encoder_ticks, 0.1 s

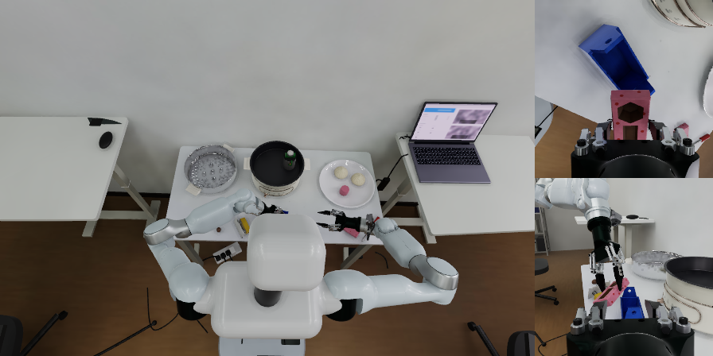R joints -20 13 -50 83 67 33 -58, 394 -248 199, 26 93 -26, 96 -27 0, 56. L joints 11 -56 43 -99 -166 -2 -58, 410 -73 133, 3 -58 -82, 60 -64 48, 49. Camera -128 10 1465, 50 -1 -86, 0 -100 1
1815,2191,1475,2992,2807,2424,1391,56,2170,1408,2534,917,163,2022,1389,49

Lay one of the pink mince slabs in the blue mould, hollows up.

1815,2191,1475,2992,2807,2424,1391,57,2208,1328,2434,988,156,1922,1277,47
